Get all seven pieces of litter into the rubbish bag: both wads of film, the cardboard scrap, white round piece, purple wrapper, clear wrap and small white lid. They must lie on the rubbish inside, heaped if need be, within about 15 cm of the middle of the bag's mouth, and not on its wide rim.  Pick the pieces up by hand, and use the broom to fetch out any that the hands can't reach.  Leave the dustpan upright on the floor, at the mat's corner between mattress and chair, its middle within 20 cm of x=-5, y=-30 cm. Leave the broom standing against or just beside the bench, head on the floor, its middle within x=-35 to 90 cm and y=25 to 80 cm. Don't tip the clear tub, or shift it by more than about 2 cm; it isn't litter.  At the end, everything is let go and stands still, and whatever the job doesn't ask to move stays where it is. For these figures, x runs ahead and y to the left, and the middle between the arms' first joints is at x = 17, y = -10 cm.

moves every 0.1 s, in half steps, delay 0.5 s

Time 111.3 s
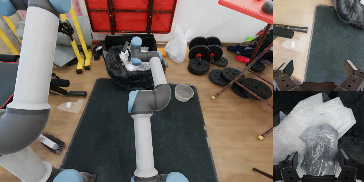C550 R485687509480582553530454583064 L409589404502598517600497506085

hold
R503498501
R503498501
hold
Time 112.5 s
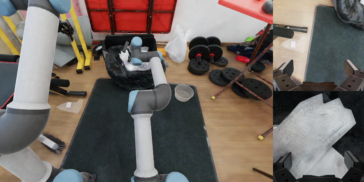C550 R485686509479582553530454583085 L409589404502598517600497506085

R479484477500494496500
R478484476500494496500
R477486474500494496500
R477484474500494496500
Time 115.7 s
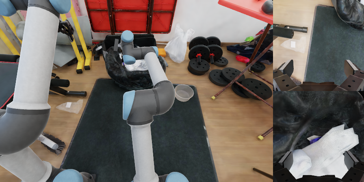C550 R472665482482584550509450586085 L409589404502598517600497506085

R493496495
R494498497
R495498498
R495498498
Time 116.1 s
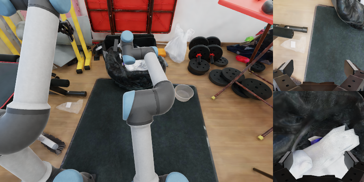C550 R472665481482585550508450586085 L409589404502598517600497506085

R495498498
R495500498
R495500498
R496500497
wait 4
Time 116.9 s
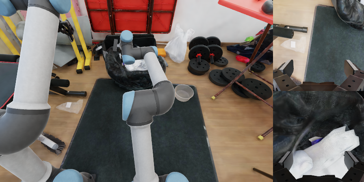C550 R471664480482585550507450587085 L409589404502598517600497506085

R491500491501496497500
R483498482502494495500
R478496476502492495500
R478496476500492496500
R478496476500492496500
R478496476502492495500
R478496476502494495500
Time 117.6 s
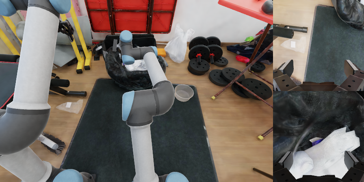C550 R470664479482585550506450587085 L409589404502598517600497506085

R482498480500494496500
R480502479499492494500
R480506479501490493500
R478510476502490492500
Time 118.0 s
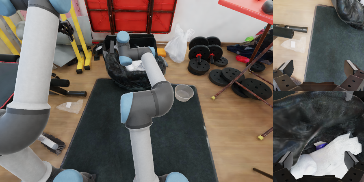C550 R466664475483585549500450587085 L409589404502598517600497506085

R480510477501490493500
R478510476501490493500
R478508476501490493500
R479510477501490493500
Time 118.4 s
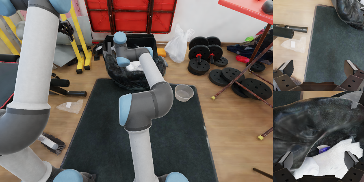C550 R462664471484586549494450586085 L409589404502598517600497506085

R480510479501490493500
R480514479501490493500
R480516479501490493500
R480516479501490493500
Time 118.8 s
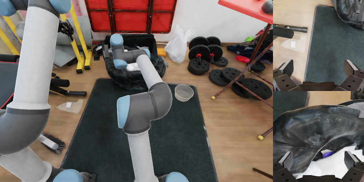C550 R458665467484586548487450585085 L409589404502598517600497506085

R479516482501490493500
R480516479501490493500
R481516481501490493500
R482516483502492495500
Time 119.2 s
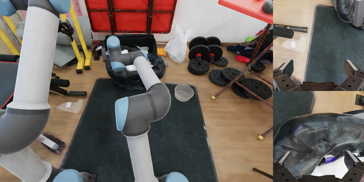C550 R454668463485587548479450584085 L409589404502598517600497506085

R482516484502492495500
R482516483502492495500
R481516481501490493500
R480516479501490493500
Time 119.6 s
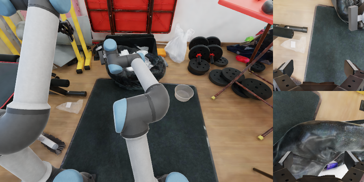C550 R451670460486587547472451582085 L409589404502598517600497506085

R480518479501490493500
R480518479501490493500
R479518482501490493500
R482514483501492493500
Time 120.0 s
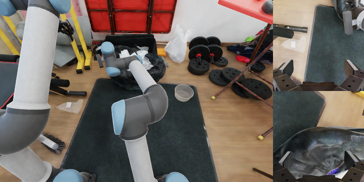C550 R447673457487587547465452580085 L409589404502598517600497506085

R482516483502492495500
R481520481501492493500
R481520481501490493500
R479520482501490493500
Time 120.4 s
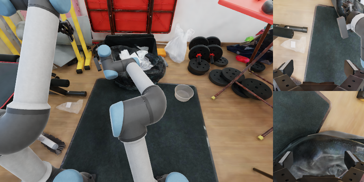C550 R443676453488588547458453578085 L409589404502598517600497506085

R481524481499490494500
R478524480501490493500
R480526479501492493500
R482524483501492493500
